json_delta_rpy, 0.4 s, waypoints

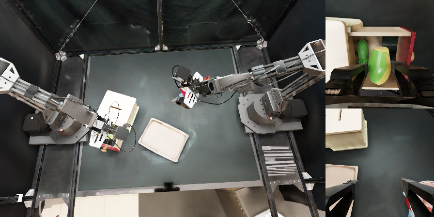R 55 -56 178, 25 62 -74, 90 -43 -5, 67. L -81 268 91, 2 2 -100, -96 29 -1, 37. Camera -305 9 926, 37 0 -93, -5 -100 -2

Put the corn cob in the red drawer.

{"right": {"position": {"x": -17.7, "y": 57.0, "z": -31.8}, "rotation": {"roll": -2.4, "pitch": -0.1, "yaw": 1.8}}, "left": {"position": {"x": 2.4, "y": -0.1, "z": -14.1}, "rotation": {"roll": -0.1, "pitch": 0.4, "yaw": -0.3}, "grip": 0.33}}
